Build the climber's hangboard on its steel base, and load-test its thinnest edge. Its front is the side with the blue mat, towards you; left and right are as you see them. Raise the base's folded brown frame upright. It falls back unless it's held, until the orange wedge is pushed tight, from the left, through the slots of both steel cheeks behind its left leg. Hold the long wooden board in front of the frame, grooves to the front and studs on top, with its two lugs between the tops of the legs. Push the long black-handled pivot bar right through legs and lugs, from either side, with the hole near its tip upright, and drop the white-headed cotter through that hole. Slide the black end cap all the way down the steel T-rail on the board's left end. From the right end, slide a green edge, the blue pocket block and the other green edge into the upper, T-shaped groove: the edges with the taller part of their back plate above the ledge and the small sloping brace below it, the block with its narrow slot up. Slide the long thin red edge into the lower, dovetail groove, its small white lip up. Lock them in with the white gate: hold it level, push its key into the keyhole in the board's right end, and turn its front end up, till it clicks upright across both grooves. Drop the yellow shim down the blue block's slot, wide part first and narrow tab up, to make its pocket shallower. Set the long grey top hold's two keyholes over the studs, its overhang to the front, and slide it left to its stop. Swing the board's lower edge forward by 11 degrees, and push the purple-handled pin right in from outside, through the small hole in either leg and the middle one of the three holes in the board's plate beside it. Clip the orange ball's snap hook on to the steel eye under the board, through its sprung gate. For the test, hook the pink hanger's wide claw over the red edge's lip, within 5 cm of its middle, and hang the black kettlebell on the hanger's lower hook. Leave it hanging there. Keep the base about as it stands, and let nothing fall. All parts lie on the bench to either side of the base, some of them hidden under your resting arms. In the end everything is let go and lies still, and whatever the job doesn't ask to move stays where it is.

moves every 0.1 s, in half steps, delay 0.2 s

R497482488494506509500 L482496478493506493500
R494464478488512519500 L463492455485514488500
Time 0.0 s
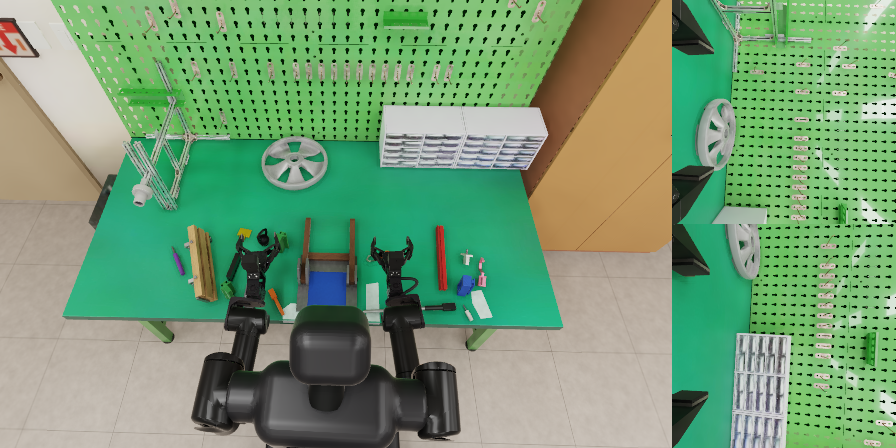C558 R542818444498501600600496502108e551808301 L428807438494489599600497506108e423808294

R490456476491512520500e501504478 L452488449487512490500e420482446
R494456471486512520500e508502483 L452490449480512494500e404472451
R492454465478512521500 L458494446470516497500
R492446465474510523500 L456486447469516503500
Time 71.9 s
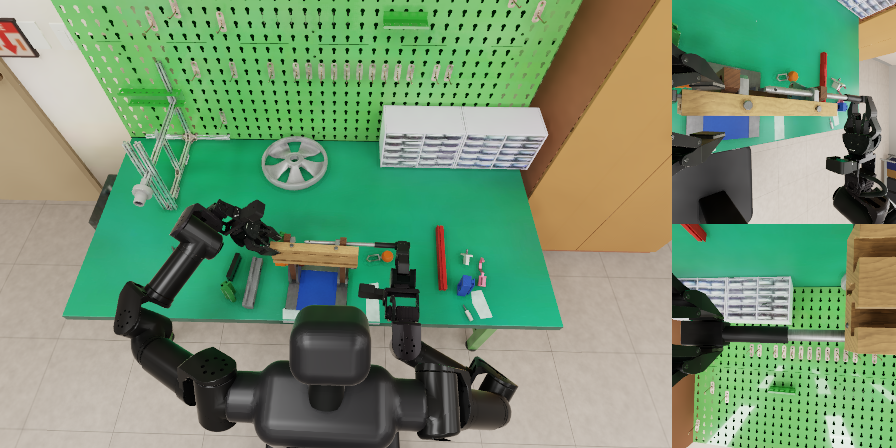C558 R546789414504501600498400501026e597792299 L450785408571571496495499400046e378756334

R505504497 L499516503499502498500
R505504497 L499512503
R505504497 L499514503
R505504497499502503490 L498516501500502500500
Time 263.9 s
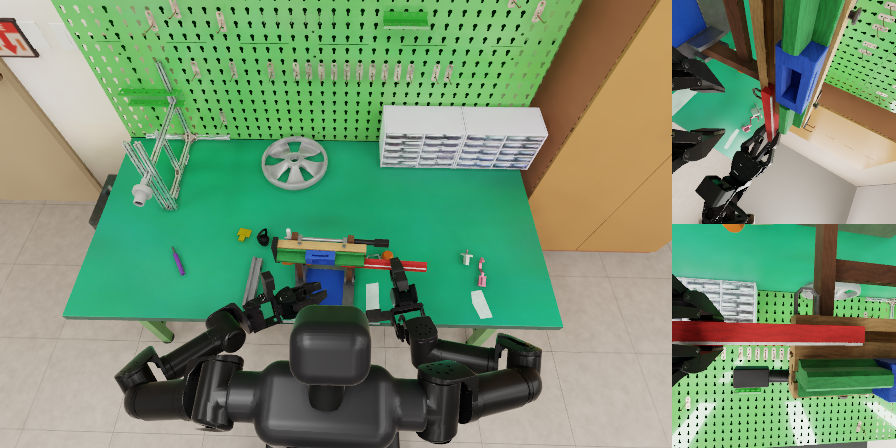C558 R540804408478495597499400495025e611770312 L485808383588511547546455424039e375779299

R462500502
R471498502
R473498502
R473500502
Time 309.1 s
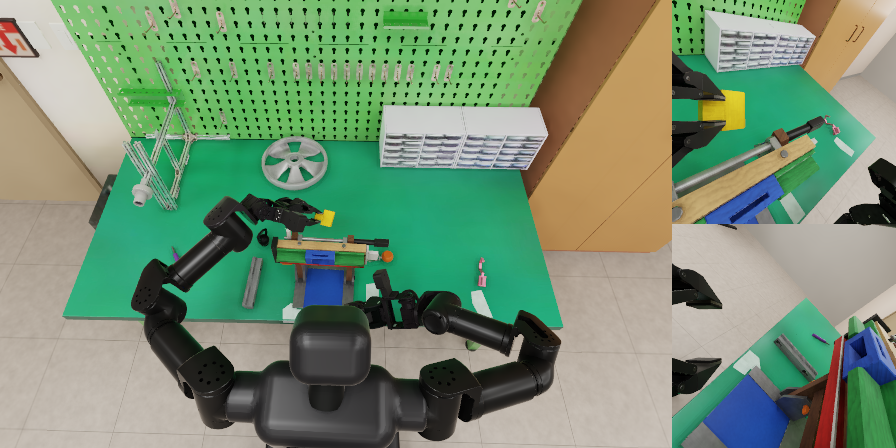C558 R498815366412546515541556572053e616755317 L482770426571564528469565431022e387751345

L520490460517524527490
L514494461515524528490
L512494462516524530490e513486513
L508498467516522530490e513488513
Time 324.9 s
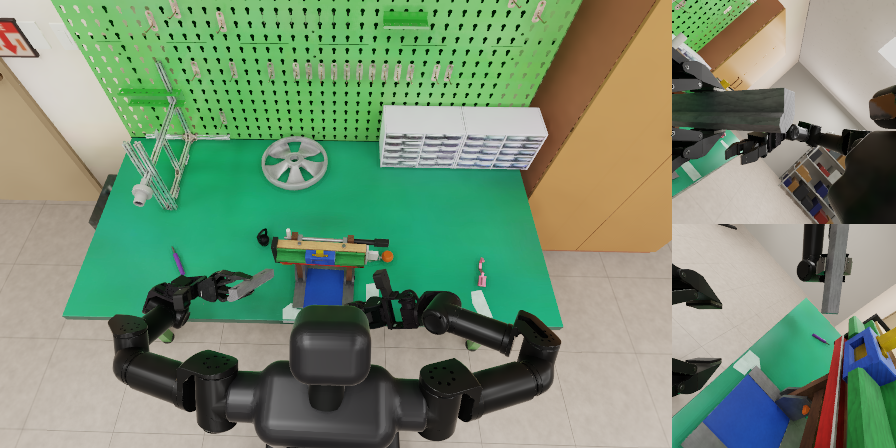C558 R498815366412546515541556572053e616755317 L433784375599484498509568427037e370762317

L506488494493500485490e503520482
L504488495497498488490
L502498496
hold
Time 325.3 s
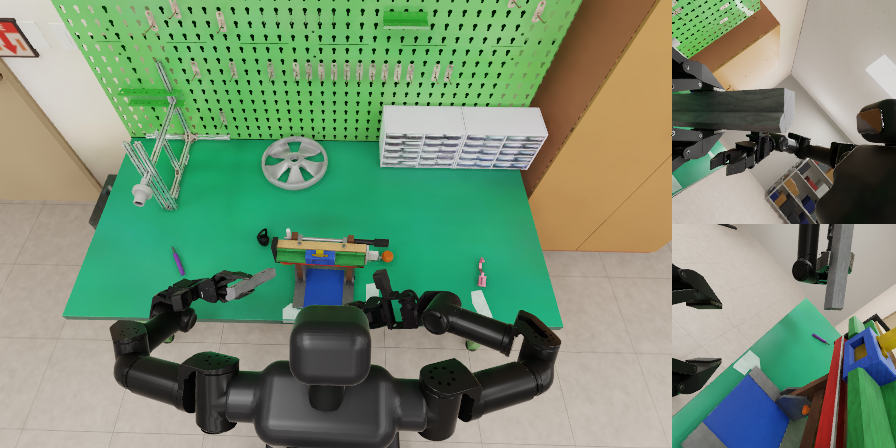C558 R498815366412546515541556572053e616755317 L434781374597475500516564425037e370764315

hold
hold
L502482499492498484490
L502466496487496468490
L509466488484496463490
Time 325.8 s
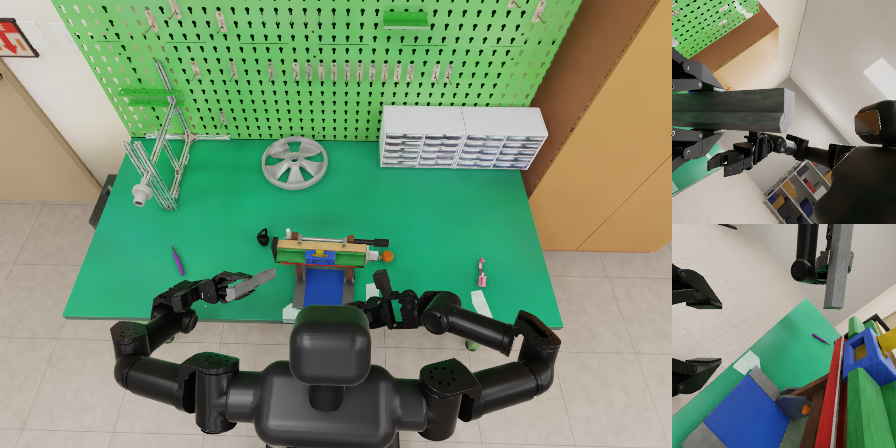C558 R498815366412546515541556572053e616755317 L434780374596472501519563424037e371765314

L509470488482496464490
L506472491482496464490e506530468
L506472494482494464490e507534465
L505476497480492463490
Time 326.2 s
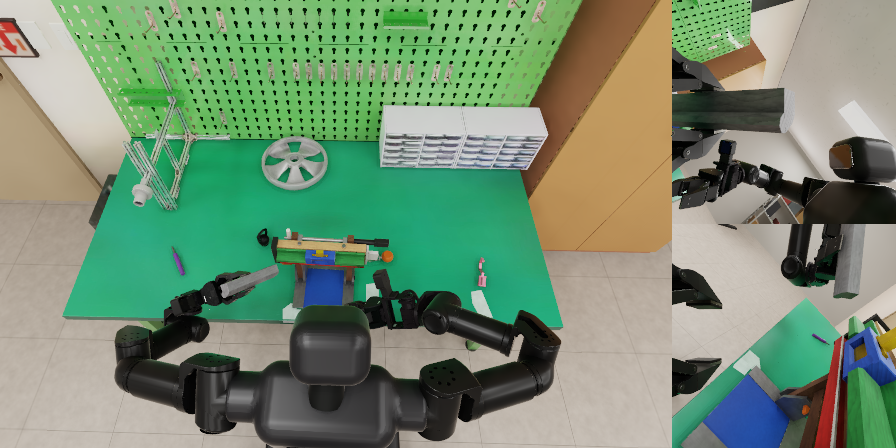C558 R498815366412546515541556572053e616755317 L435772373584447509537545419037e371768311

L507482496481492465490
L508482498481492465490
L510484496479492466490e514534466
R488476503515494498500 L510484496479494466490e515538460
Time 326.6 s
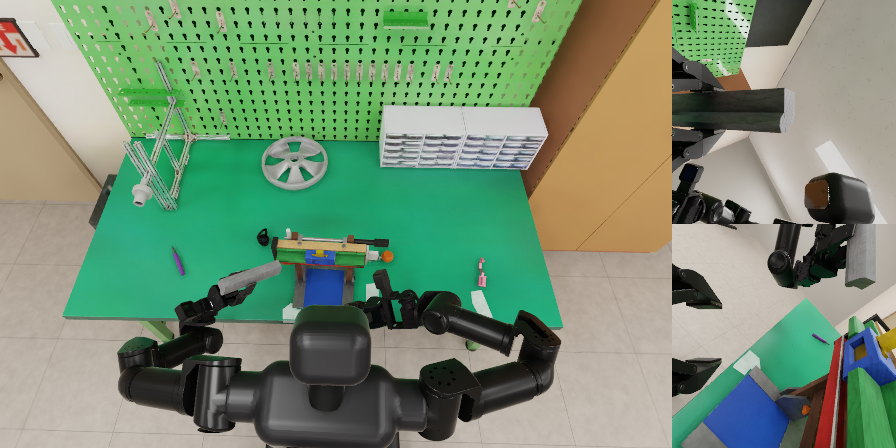C558 R498815366412546515541556572053e616755317 L435767374567429523552523418037e373773306

R477450505532486495500 L503484498478492464490
R469432507539484495500 L507484496479492466490
R469430510537484496500 L509482495481492465490
R468430508537484496500 L510482496481494465490e527540455
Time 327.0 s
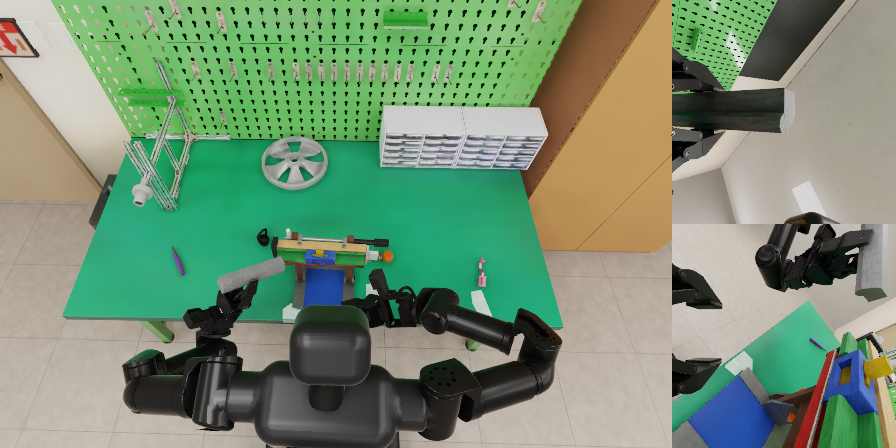C558 R496810367413546516538545581053e616754318 L436764374549421536559500419037e376779301

R469430510539486495500 L511482498479496466490e532544445
R468430508539484495500 L503482498475496466490
R469432507539484495500 L505482497476498468490
R470430509539484495500 L512482497473504472490
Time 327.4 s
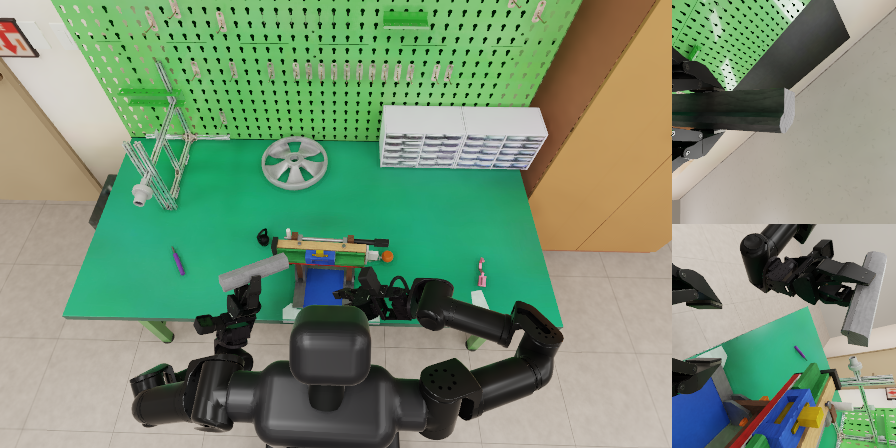C558 R489796368413545519529517594053e615751322 L438759375525419553559469425037e380786293

R469430507537484496500 L515482498471510476490e505504455
R468430508537484496505 L517482497470516478490e490488457
R468432505539484495505 L511484495469518479490
R468430505539484495500e483490529 L516484495469520484490
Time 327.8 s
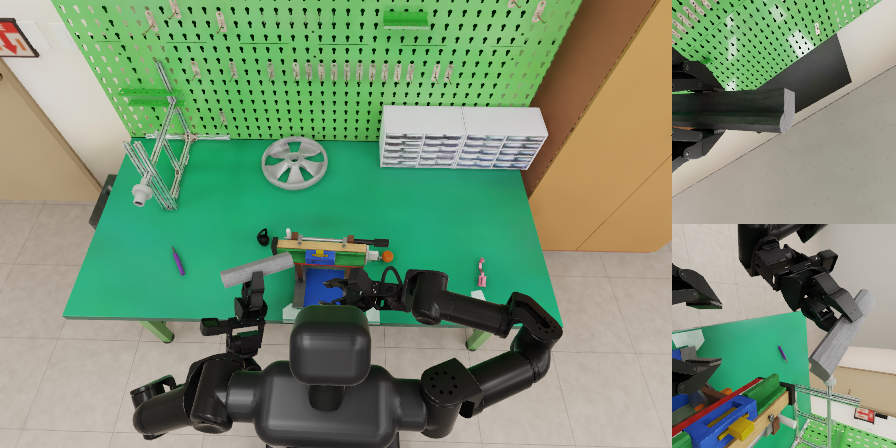C558 R484785370412544521520494598053e613748326 L440756375515426566549448430037e381786287

R468430505539484495500e481490530 L518484496470522486490
R468430505537484496500 L514488496483514492490
R468432505537484496500 L507494496496504498490
R480456503524490497500
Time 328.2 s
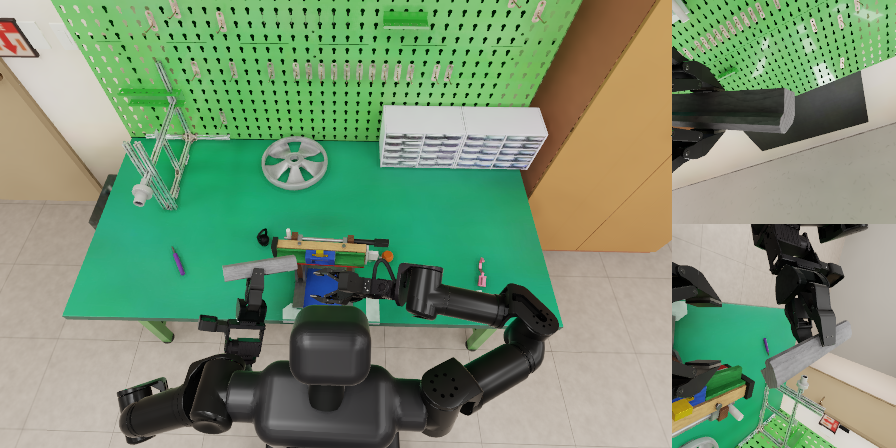C558 R478772371412542523509467594057e610746331 L443754375516440578533429438037e376781285

R482462502520492497500
R482460504523490495500
R480456503524490497500
R488472503513496499500
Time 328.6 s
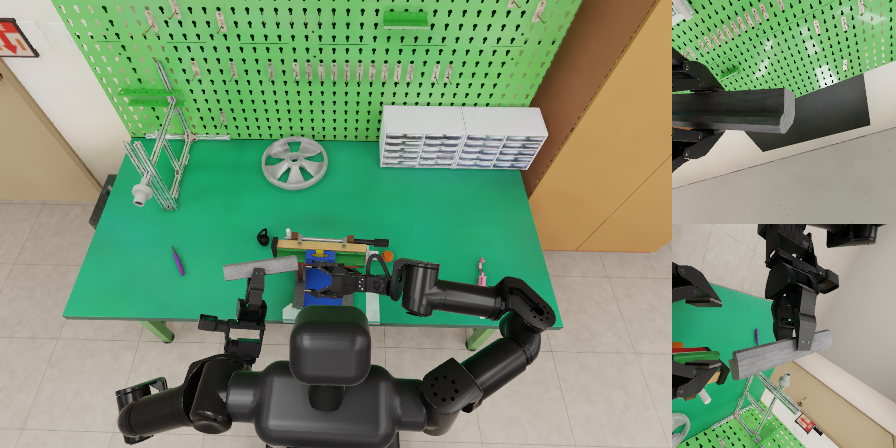C558 R474763372411540523501451587057e607743335 L443753375516440579533428439037e375780285

R491478501511496498500
R489478502513494499500 Le503502489
R489476502513494499500 Le503502489
R491482501509496499500
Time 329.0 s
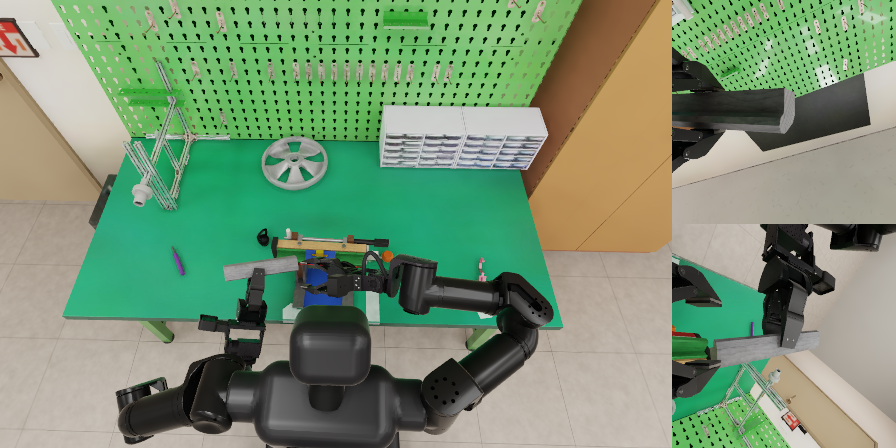C558 R472758372411539524496442581057e605740338 L443753375516440579533428439037e375780285

R492484502509496499500
R494484501509496499500
R494484501508498498500
R494484501508498498500
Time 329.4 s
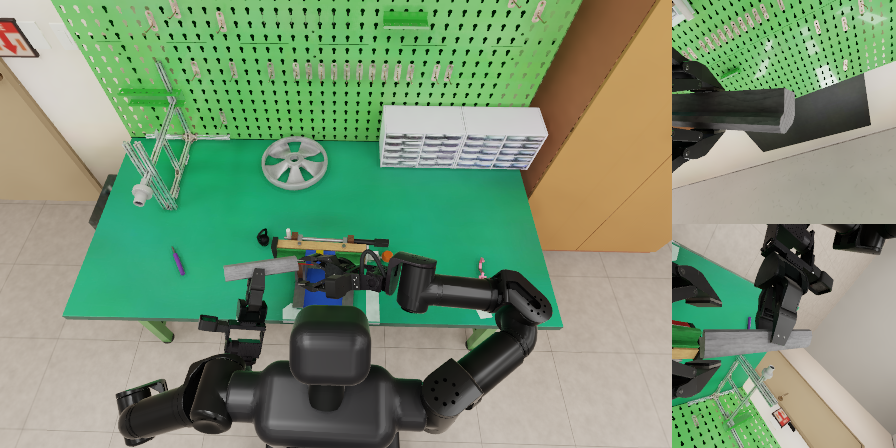C558 R470754373410537524494436577057e604739339 L443754375516440579533428439037e376780284

R494488499506498499500
R497494499
hold
hold
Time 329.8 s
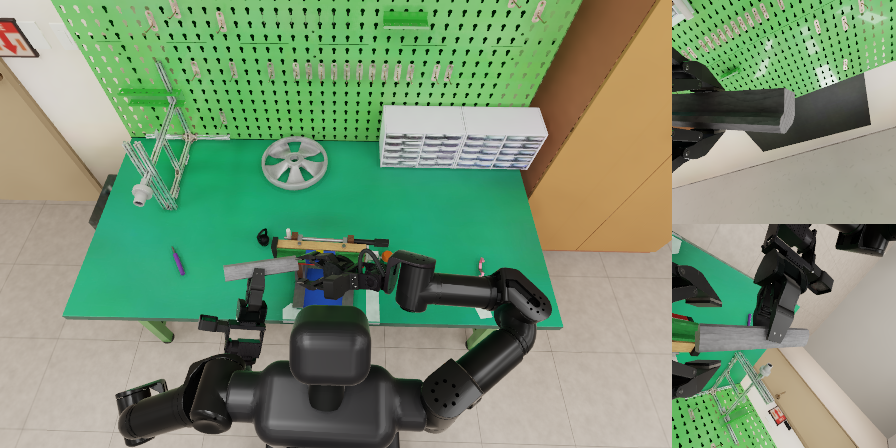C558 R470752373411538524492433574057e603737340 L443753375516440579533428439037e376780283

R476504507
R458510512503500501500
R459510509
R468510505
R473510510502500499500
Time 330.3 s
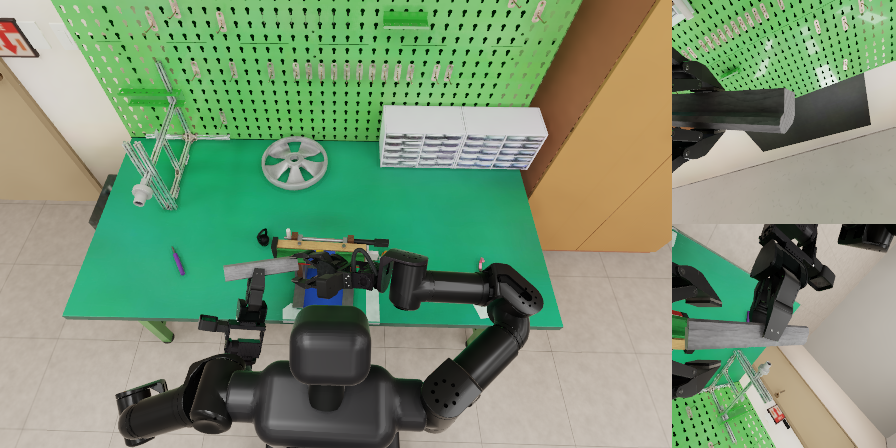C558 R465753374411537525492432573057e599738344 L443753375516440579533428439037e376780283

R476510507
R480508505
R488504503
R490504504
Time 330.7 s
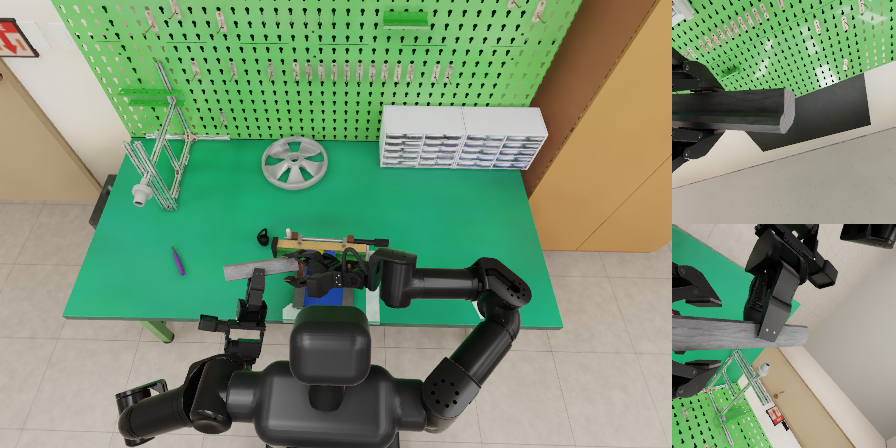C558 R460755376411537525492432573057e595739348 L443753375516440579533428439037e376780283

R489506505
R486508504
R486508504
R489506505
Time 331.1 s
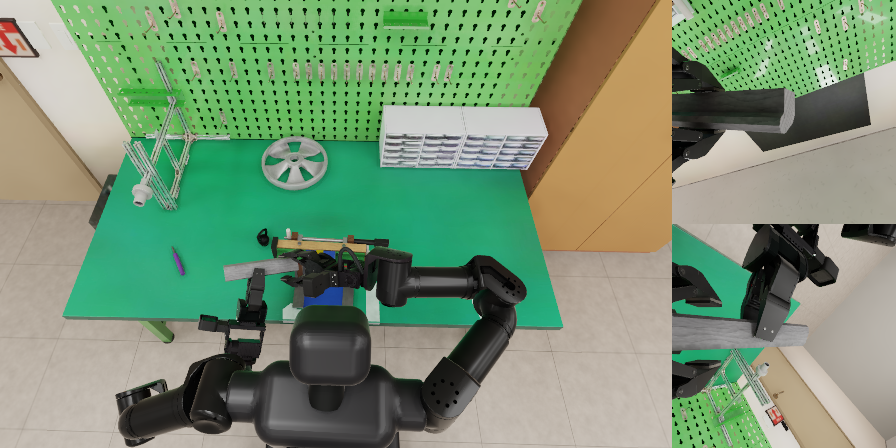C558 R457756376411537525492432572057e592739349 L443753375516440579533428439037e376780283

R493504504500500500466
R498502501500500500466
R500502500500500500475
R500502500500500500488
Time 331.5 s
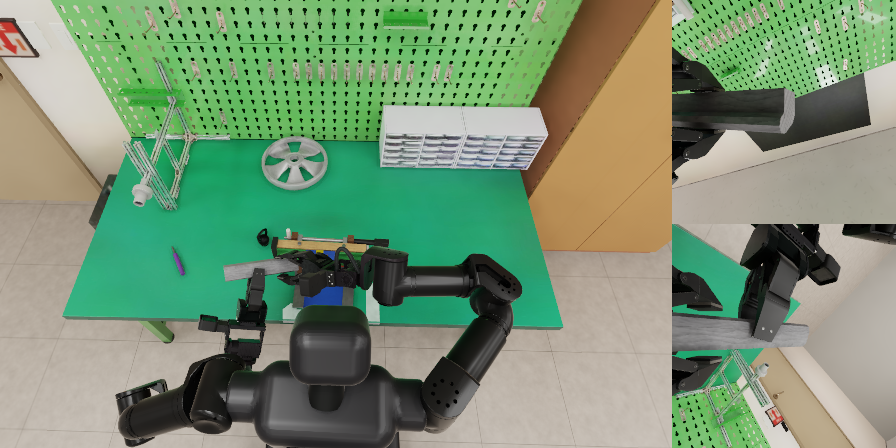C558 R456756377411537525492432572043e591739350 L443753375516440579533428439037e376780283

R500502500500500500488
R500502500500500500488
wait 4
L502498499500502500518
L502498499500502500518
L500500500500500500514
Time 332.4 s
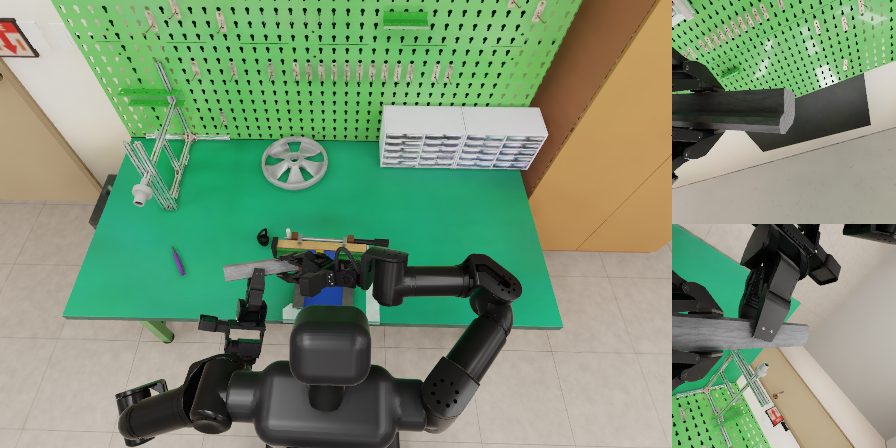C558 R456757377411537525492431572037e591740350 L443753375516440579532428439038e376780283

R500496500
R500496500
R498496501
hold
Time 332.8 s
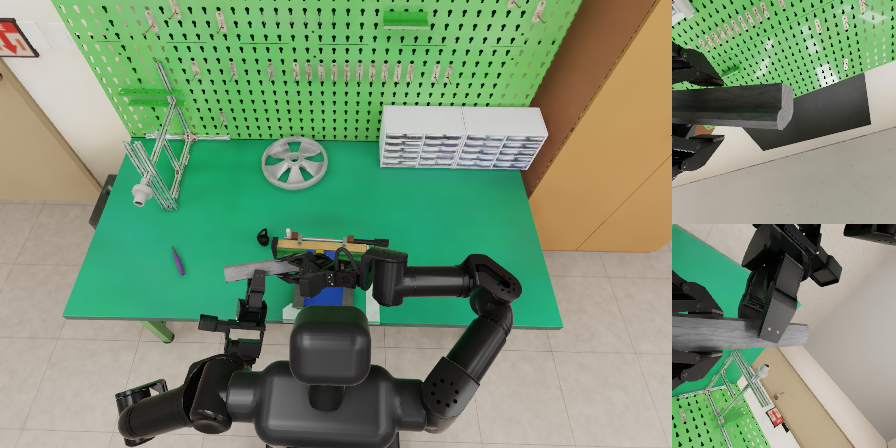C558 R456757377411538525491432572037e591740350 L443753375516440578532428438053e376780283

L496516482
L493526466
L494534464
L496520479
L497518483
L497514480
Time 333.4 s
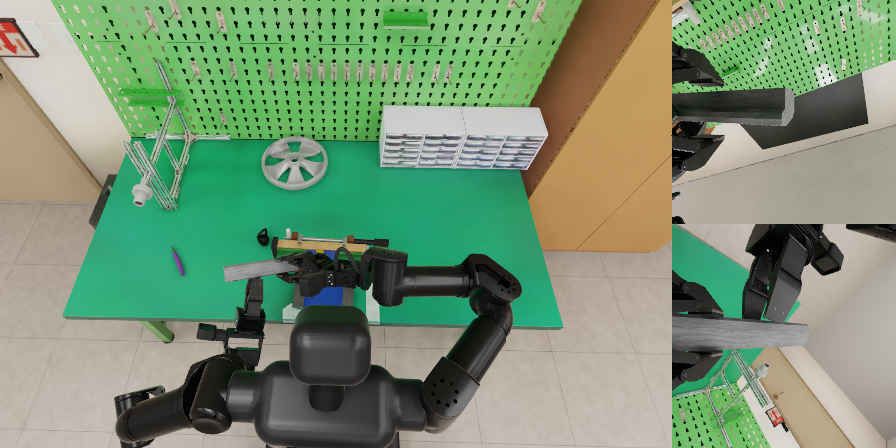C558 R455757377411537525491432572037e591740351 L442757370516440578532428438053e375779280

L497518480e502498473
L498514485e504498472
L495512489
L497510488
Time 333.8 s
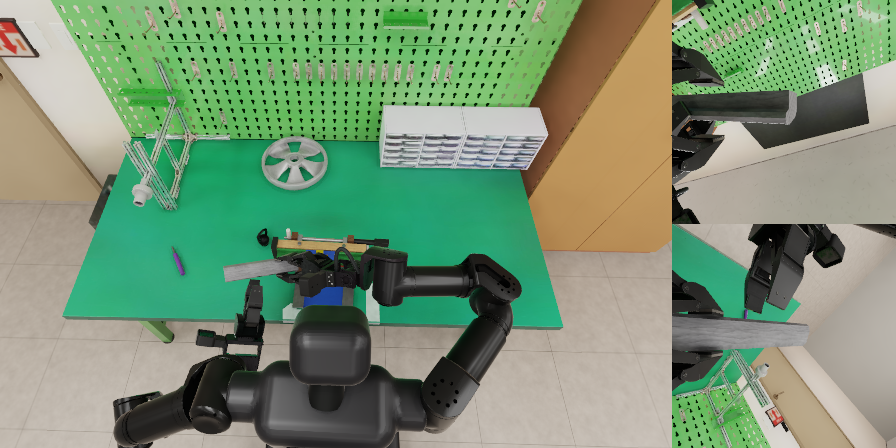C558 R455757377411537525491432572037e591740351 L442760366517440578532428438053e375778277

L497510488
L497512488
L498508492
L500506496e504500483
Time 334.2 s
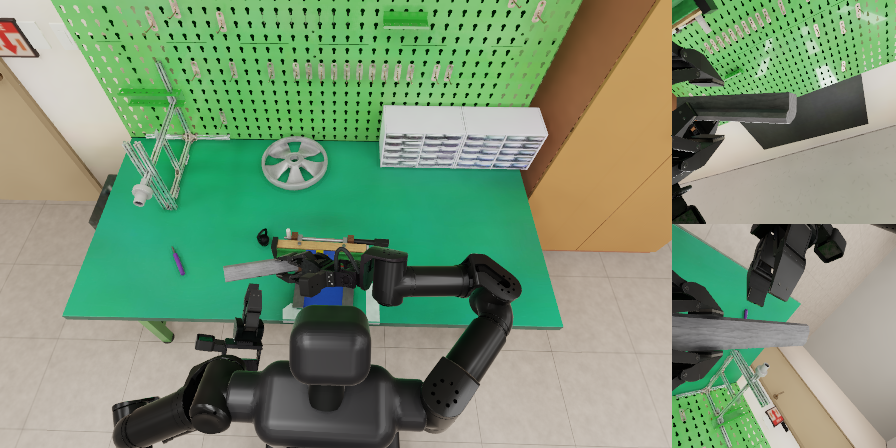C558 R455757377411537525491432572037e591740351 L441761364516440578532428438053e376778275

Le505500485
hold
hold
hold
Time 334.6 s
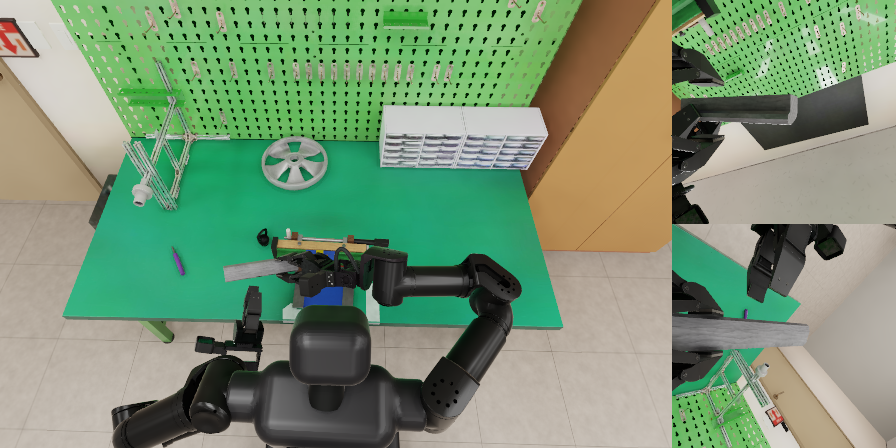C558 R455757377411537525491432572037e591739350 L441762363516440579532428439053e376778273

hold
R525500518489504497490 L507498524490506499500
R550500535477508493490 L514498545477514497500
R547494542481510495490 L512490539483512499500
R547492542481508495490 L526496535484514501500
R556500541474508492490 L538510542478516499500
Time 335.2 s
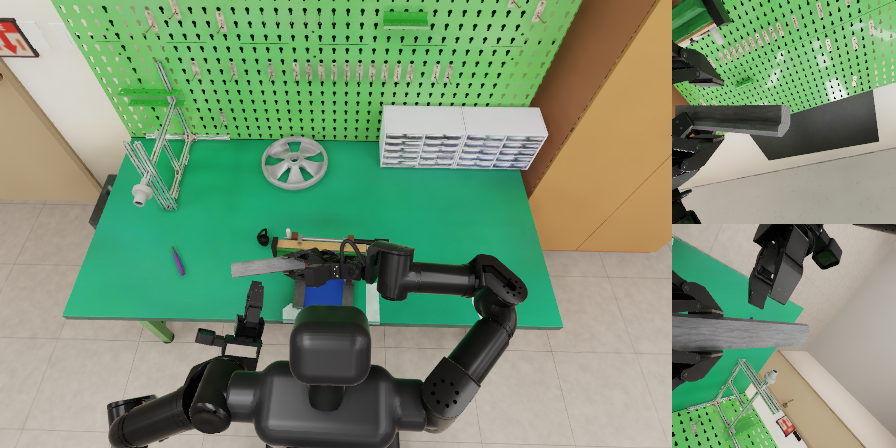C558 R461757380413543523492440579037e593738349 L442763369520448583528422445053e373775276

R548496543482510494490 L531504535486514499500
R546500540482508494490 L536508532487514501500
R552510539477508493490 L549518538480518503500
R550508542480510494490 L543512532485516502500
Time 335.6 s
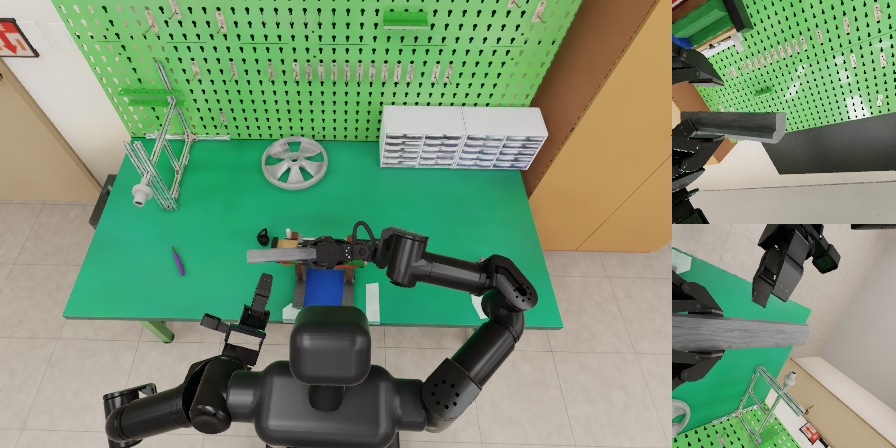C558 R470757387416550520493453588037e597736346 L449765376528460587522414454053e371773281

R546516537480508494490 L546508526488514503500
R550526540478508495490 L554518528483516503500
R550528540480508494490e504510495 L552516524485516502500
R548536536480508494490 L551514518488516503500
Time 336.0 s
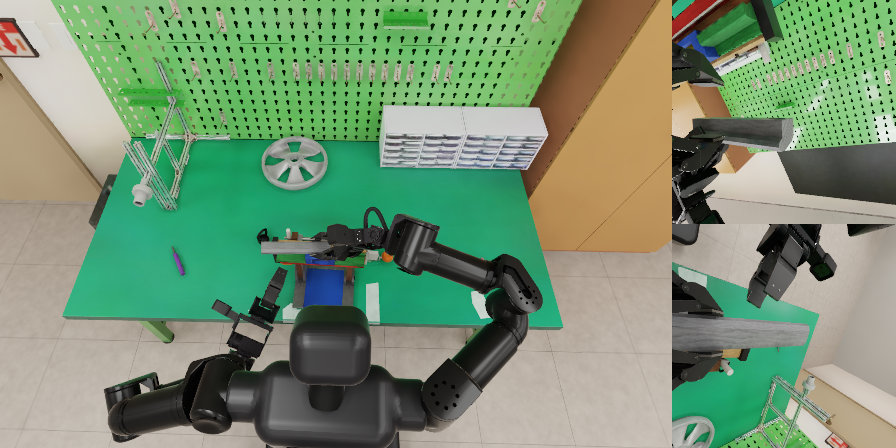C558 R479760394419557515495468595037e599735345 L459770382539473588519409463053e371774286

R544542534478508495490 L557518517486518504500
R548546536477508493490 L557520517484518505500
R548548536476508491490 L558518514487518506500
R549548538477508493490 L560520510488518507500
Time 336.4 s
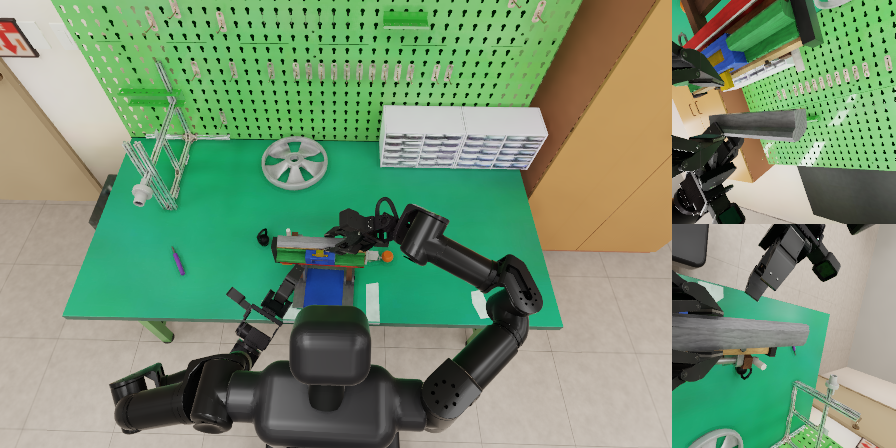C558 R489767401422562510499482598037e599736344 L470775386551484585517406472053e373777291

R548546536477508493490 L559522508488518507500
R528528523486506497490 L562522506488520507500e524526523
R509512506 L565524502489520509500e527528525
R499502498 L557520505491516508500
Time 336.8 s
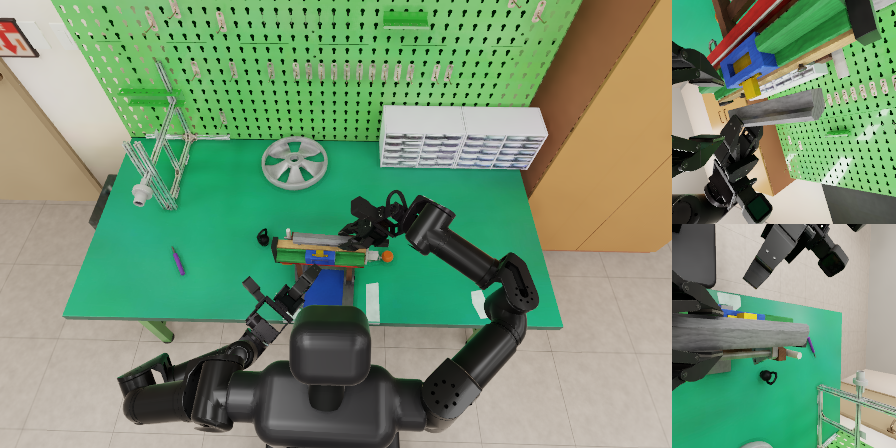C558 R499776409426567504505498600037e598737345 L485781387564497577519404480053e377781297

R499504498 L559526501491516508500
R499504498 L562532497489518509500
R499504498 L559532497491518508500
L538518500497512507500
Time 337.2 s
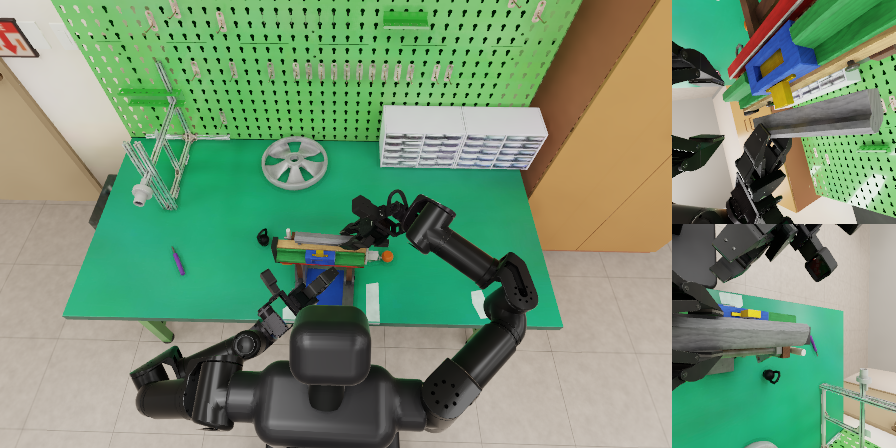C558 R499776409426567504504498600037e598737345 L496786386572506569522404485053e381785301

L529518501497508507500
L528522499496508505500
L528520497496508505500
L522516498498506504500
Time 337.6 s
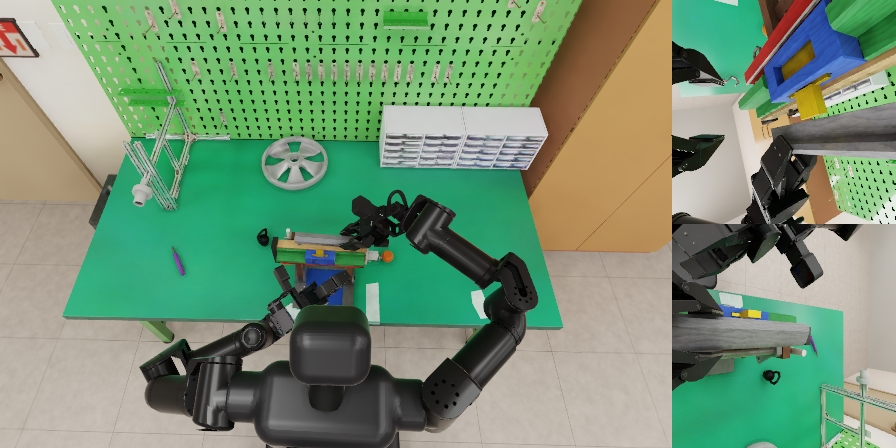C558 R499776409426567504504499600037e598737345 L504790386578512562525404487053e385788306

L518512498498504504500
L514512501498504504500
L513510499
L512510500499504503500
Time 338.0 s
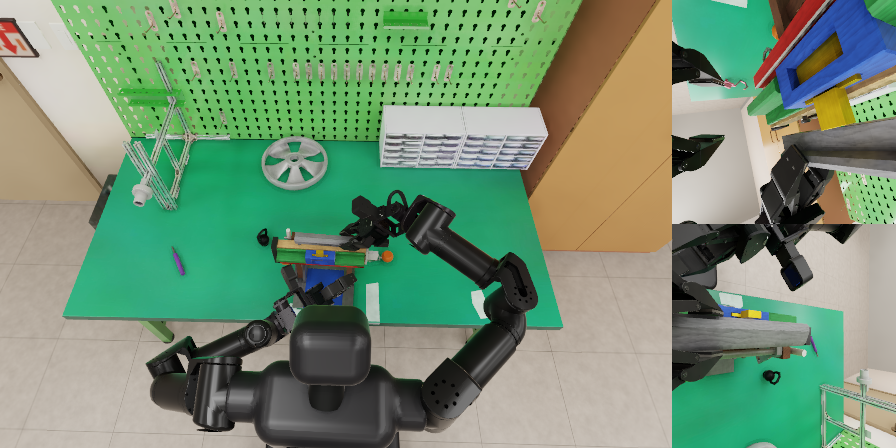C558 R499776409426567504504499600037e598737345 L508793385580515559527405487053e388789309

L513512499
L511510503499502503500
L507508500
hold
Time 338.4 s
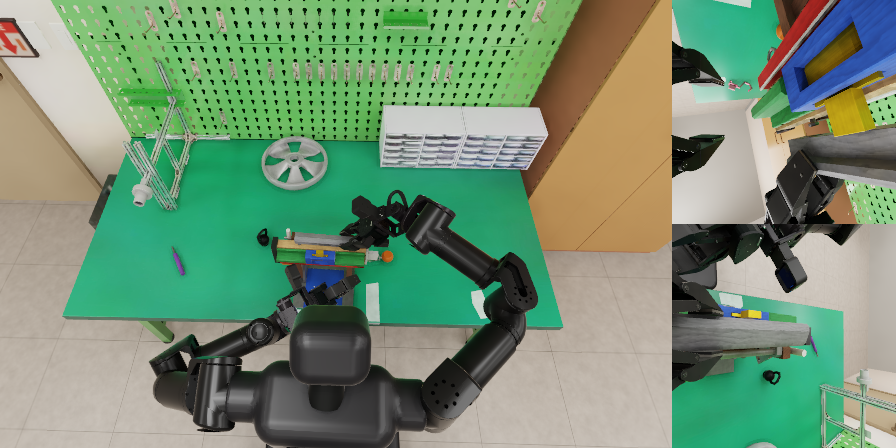C558 R499776409426567504504499600037e598737345 L511795385581516556528405487053e389790310

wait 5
R501506497
R501512497502500499490
R502516499
R503514501
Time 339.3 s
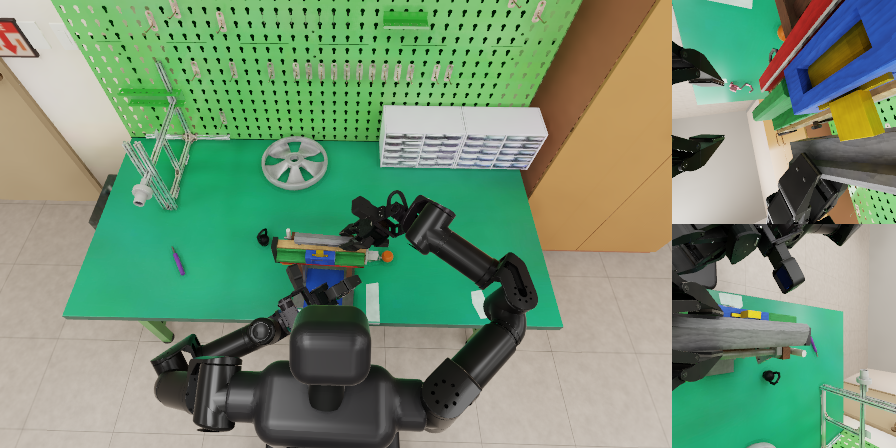C558 R498777408426567504504498600037e598738345 L511796385581517556529405487053e390790311

R503512501
R503510501
R503510501
R503508501
